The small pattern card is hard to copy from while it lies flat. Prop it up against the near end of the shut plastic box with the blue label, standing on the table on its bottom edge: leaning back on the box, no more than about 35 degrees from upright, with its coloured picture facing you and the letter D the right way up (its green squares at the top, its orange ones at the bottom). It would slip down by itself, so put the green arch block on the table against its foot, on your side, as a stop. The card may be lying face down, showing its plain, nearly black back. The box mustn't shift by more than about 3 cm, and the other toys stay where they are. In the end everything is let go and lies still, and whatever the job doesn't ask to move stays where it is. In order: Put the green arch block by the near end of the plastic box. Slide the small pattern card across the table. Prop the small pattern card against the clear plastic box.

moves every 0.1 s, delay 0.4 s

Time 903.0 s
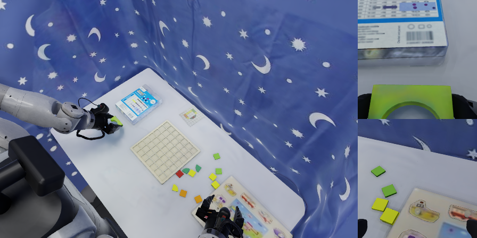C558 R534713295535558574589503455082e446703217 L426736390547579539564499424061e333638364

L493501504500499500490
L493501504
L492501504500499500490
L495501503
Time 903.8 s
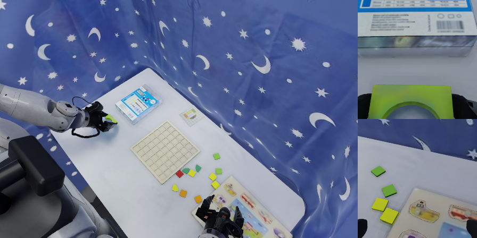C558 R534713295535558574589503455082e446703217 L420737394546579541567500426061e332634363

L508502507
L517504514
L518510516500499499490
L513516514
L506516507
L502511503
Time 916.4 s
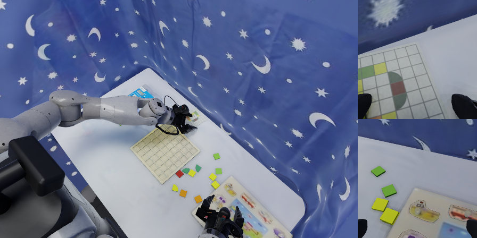C558 R534713295535558574589503455082e446703217 L515746396569569522530500405067e396679371

L501503504e502506494
L499504504
L498505504
L497504501500501500500
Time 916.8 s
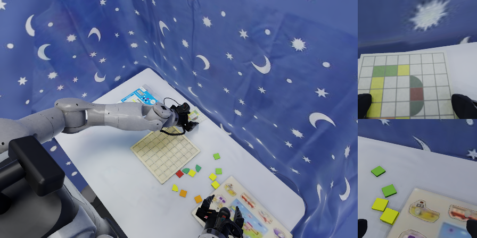C558 R534713295535558574589503455082e446703217 L515745400562568539552501415067e399683367

L496504499500503501500
L496504496500506501500
L496504493500508501500
L496504491500510502500
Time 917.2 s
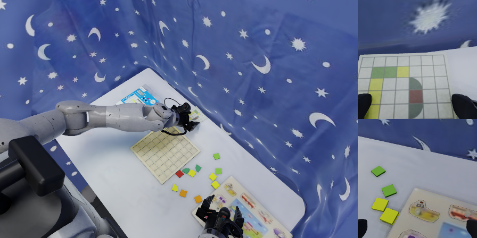C558 R534713295535558574589503455082e446703217 L516746401563567539553500415067e400684365

L496504489500511502500
L497504489499511501500
L497505489499512501500
L498504491500512501500
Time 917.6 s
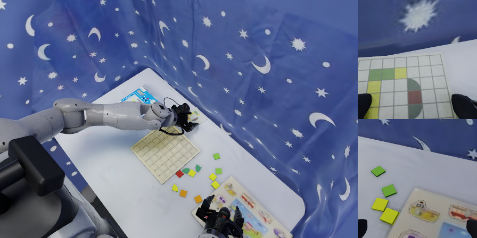C558 R534713295535558574589503455082e446703217 L516746399567567533544500410067e398683367

L500504490500512501500
L499504493499507501500
L499504495499506501500
L500504493499510501500
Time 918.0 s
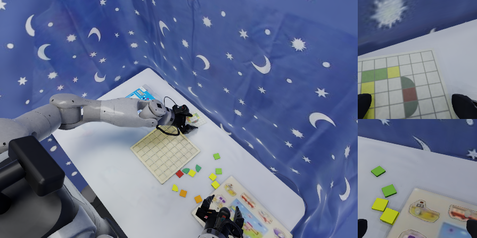C558 R534713295535558574589503455082e446703217 L515746395571567521528500404067e395681370

L499504495500506501500
L498504496500505501500
L500504494500509501500
L500504495499508501500
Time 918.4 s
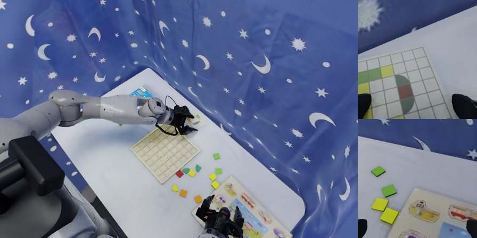C558 R534713295535558574589503455082e446703217 L516746392573567511515500401067e395678372

L500504495499506501500
L499504496500503501500
L498504497
L498504497
